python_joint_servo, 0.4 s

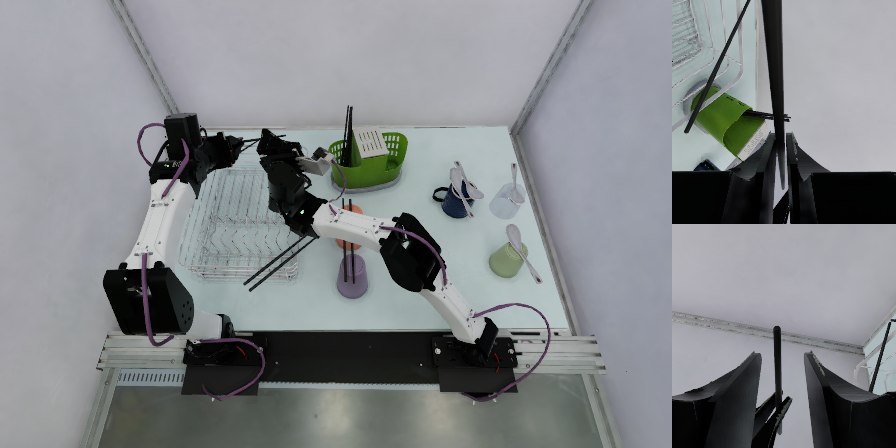R joints 59 135 113 33 57 71, 440 187 298, 99 2 11, 11 -18 -98, 34. L joints 3 81 75 -28 6 -96, 434 272 288, 83 -7 -56, 56 14 82, 6. Camera -188 7 960, 50 3 -86, 1 -100 -2
right.servo_j([1.029, 2.356, 1.973, 0.570, 1.000, 1.234])
right.gripper.move(0.034)
left.servo_j([0.050, 1.418, 1.315, -0.485, 0.110, -1.681])
left.gripper.move(0.006)

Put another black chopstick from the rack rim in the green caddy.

right.servo_j([1.019, 2.354, 1.984, 0.566, 0.985, 1.240])
left.servo_j([0.050, 1.418, 1.315, -0.485, 0.110, -1.682])
left.gripper.move(0.000)
